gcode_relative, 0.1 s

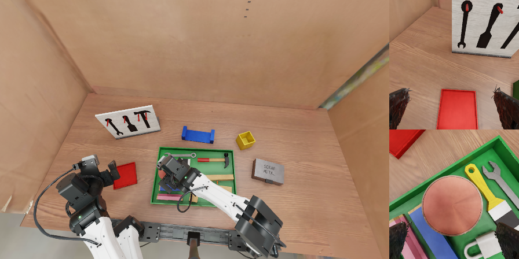R 246 132 93, 26 43 -87, 86 -51 0, 96. L 222 397 214, 76 32 -56, 38 -92 -1, 97. Camera 62 10 881, 48 3 -87, 8 -100 1

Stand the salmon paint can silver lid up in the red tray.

T1 G91 G1 X2.2 Y4.0 Z-8.0 A0.4 B-0.4 C0.0 S96.5
T2 G91 G1 X-0.2 Y0.6 Z0.0
